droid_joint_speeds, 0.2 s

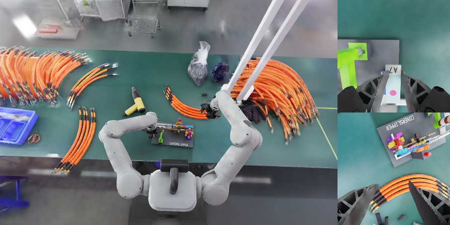R joints 44 -63 -72 -77 27 -47 41, 503 -231 267, 8 20 -98, 47 86 21, 58. L joints -9 -58 43 -89 18 -32 -44, 423 152 63, 0 0 -100, 5 100 0, 25. Camera -104 26 1395, 48 0 -88, 3 -100 1

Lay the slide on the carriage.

[0.00, 0.00, 0.00, 0.00, 0.00, 0.00, 0.00, 0.29, 0.05, -0.04, -0.01, 0.01, 0.00, 0.05, 0.01, 1.00]
